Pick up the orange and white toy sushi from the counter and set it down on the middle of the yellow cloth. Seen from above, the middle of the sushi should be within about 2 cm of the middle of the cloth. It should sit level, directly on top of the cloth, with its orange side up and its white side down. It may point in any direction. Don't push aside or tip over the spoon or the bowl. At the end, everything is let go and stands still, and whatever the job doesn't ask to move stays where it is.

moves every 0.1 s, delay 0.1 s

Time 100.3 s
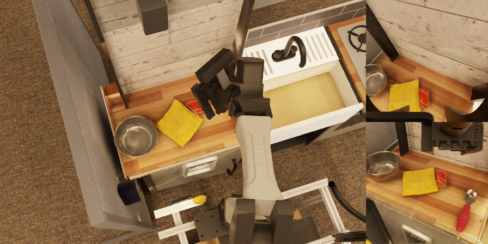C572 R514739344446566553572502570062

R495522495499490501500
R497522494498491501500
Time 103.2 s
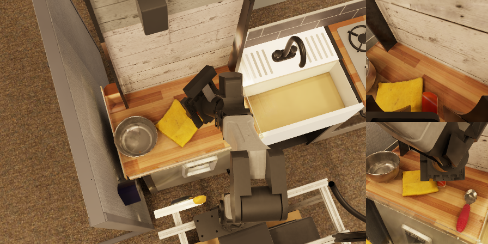C572 R507765345442565549567504574052

R502500505501503499469
R502499505501503499490
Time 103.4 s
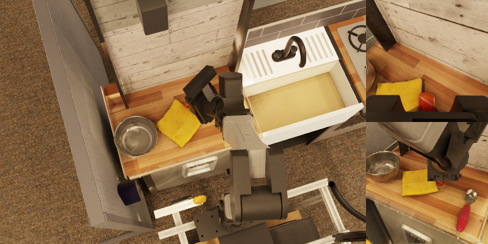C572 R507765346442565549567504574023

R502500504501503498493
R502500504501502498493
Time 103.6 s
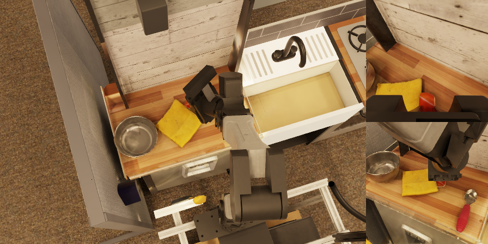C572 R507765346442565549567504574021

R501500503501502499493
R501496502
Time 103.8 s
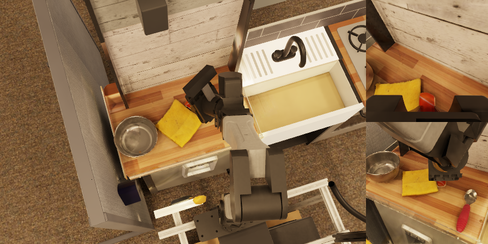C572 R507765346443565550568503573021

R500492501
R499484500
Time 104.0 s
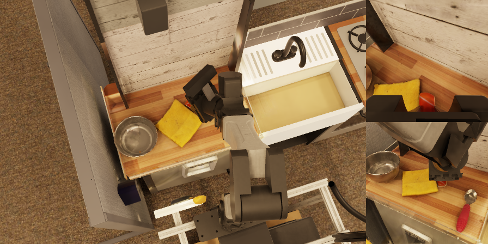C572 R507765347444565551569503572021

R498477499
R496471498
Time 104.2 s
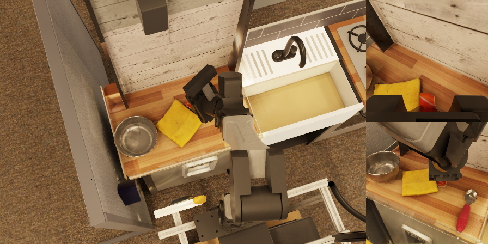C572 R507765346444566550569504572021

R494468499
R495476499
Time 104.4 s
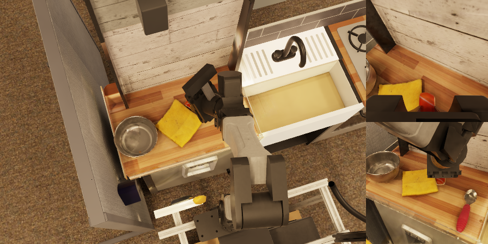C572 R506762346444566550569503572021

R498485499
R500491499
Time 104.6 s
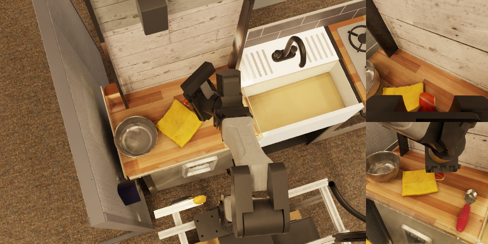C572 R506759346444565551569503573021

R500492500
R500491502
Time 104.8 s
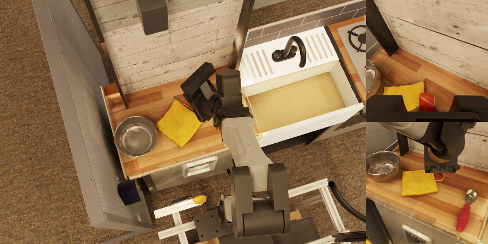C572 R506759345444566550569504572021

R500490503
R500490503
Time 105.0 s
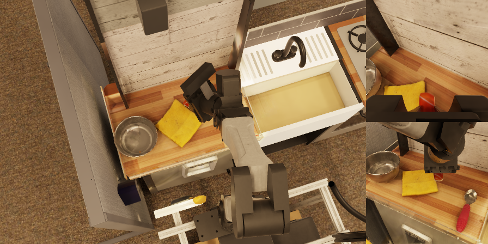C572 R506759345444566550569504572021

R500492503
R500495501
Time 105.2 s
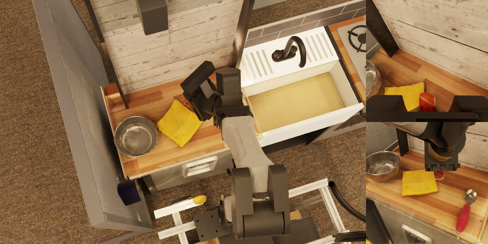C572 R506757345444566550569503572021

hold
hold
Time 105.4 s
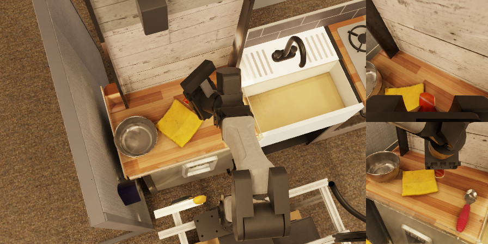C572 R506757346444565551569503572021

hold
hold
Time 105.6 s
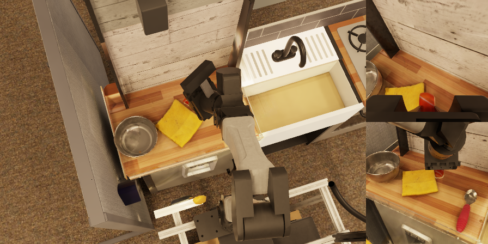C572 R506757345444565551569503572021

hold
R493498494
R487496487
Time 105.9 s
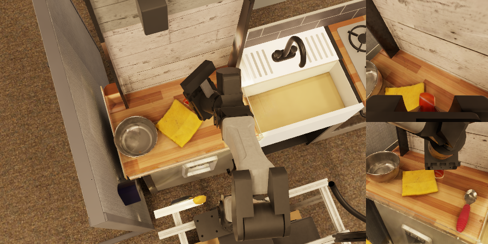C572 R506757345444565551569503572021

R480499480
R480507475
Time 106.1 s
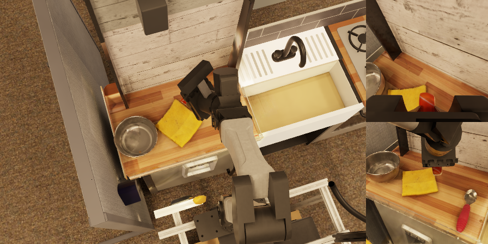C572 R503754344443564552568501573021

R484516475496502499490
R490516482496503499490
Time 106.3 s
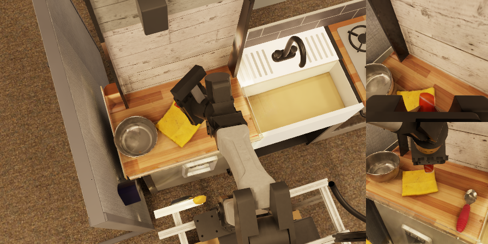C572 R499754340442564551567502575021

R494515489498504499490
R497514495500503500504
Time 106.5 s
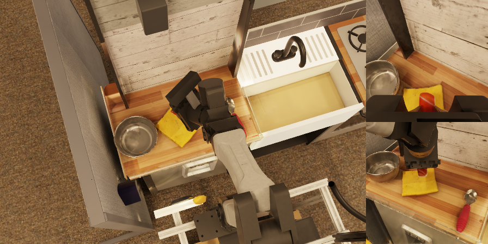C572 R497756337443566549567503574021

R498515496
R498515496
